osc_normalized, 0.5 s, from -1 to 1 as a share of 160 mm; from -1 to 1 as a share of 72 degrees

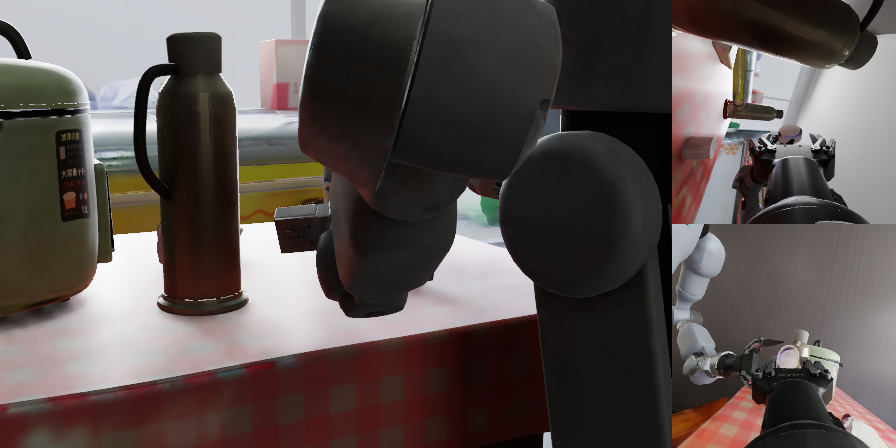R 356 32 222, 17 96 23, 95 -23 23, 46. L 348 47 212, 73 -60 33, -15 33 93, 85. Camera -371 718 273, 73 -65 -18, -67 -75 0

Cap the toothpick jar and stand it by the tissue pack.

[0.000, 0.000, 0.000, 0.000, 0.000, 0.000, 0.99, 0.063, -0.051, 0.020, 0.001, -0.001, -0.004, 0.33]
